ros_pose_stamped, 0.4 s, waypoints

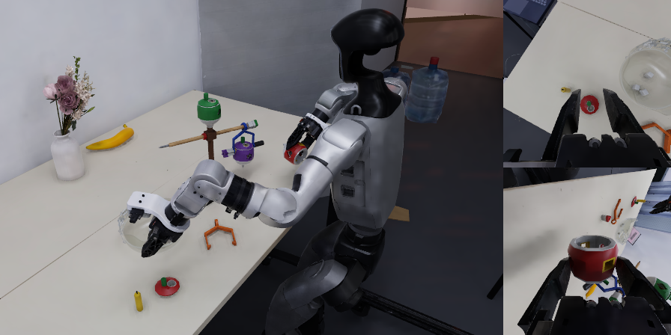R 208 -72 117, 30 68 -67, 6 68 73, 60. L 278 432 114, 53 29 -79, 45 -89 -2, 33. Camera -264 889 718, 46 -72 -52, -84 -54 0
right_pose: {position: {x: 0.2084, y: -0.0718, z: 0.1170}, orientation: {x: 0.089, y: 0.909, z: 0.388, w: 0.126}}
right_gripper: {position: 0.0600}
left_pose: {position: {x: 0.2778, y: 0.4324, z: 0.1142}, orientation: {x: -0.922, y: -0.218, z: -0.309, w: 0.084}}
left_gripper: {position: 0.0325}

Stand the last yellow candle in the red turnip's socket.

right_pose: {position: {x: 0.2083, y: -0.0717, z: 0.1171}, orientation: {x: 0.088, y: 0.909, z: 0.389, w: 0.126}}
right_gripper: {position: 0.0451}
left_pose: {position: {x: 0.2456, y: 0.4855, z: 0.0846}, orientation: {x: -0.860, y: -0.411, z: -0.275, w: 0.129}}
left_gripper: {position: 0.0318}
